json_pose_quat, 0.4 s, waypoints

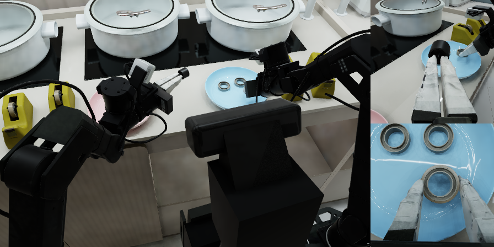R 445 -273 39, 68 6 -73, 1 -100 -7, 40. L 409 -33 174, 55 -84 0, -84 -55 0, 4. Camera -124 101 658, 61 -18 -77, -28 -96 0
{"right": {"position": [0.445, -0.273, 0.039], "rotation": [0.036, -0.929, 0.008, -0.368], "gripper": 0.040}, "left": {"position": [0.409, -0.033, 0.174], "rotation": [0.336, 0.623, -0.337, 0.621], "gripper": 0.004}}

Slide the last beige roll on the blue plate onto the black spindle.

{"right": {"position": [0.446, -0.262, 0.101], "rotation": [0.160, -0.914, 0.054, -0.369], "gripper": 0.000}, "left": {"rotation": [0.336, 0.622, -0.336, 0.622], "gripper": 0.000}}
